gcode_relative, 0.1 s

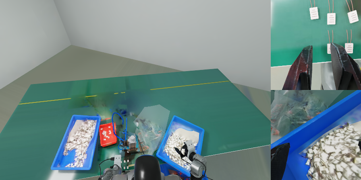R 229 -272 197, 72 37 -59, 40 -91 -9, 82. L 116 175 34, 34 2 -94, 5 -100 0, 18. Camera -49 69 1094, 67 -1 -74, 1 -100 2

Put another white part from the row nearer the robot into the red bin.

T2 G91 G1 X-0.6 Y-0.4 Z-0.4 A0.2 B0.1 C-0.1 S17.9
